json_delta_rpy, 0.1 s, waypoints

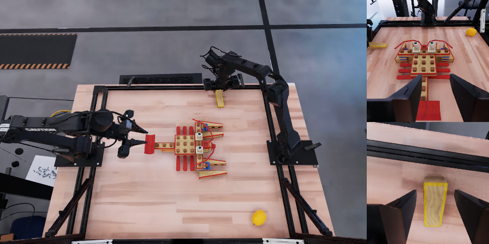R 334 -181 44, 0 0 -100, 13 -99 0, 48. L -2 163 238, -2 -86 -50, -100 1 1, 36. Camera -301 15 1024, 42 0 -91, -1 -100 0

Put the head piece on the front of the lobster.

{"right": {"position": {"x": 0.1, "y": 0.1, "z": -5.0}, "rotation": {"roll": 0.1, "pitch": 0.0, "yaw": -0.2}, "grip": 0.61}, "left": {"rotation": {"roll": 0.8, "pitch": -0.3, "yaw": 0.0}}}
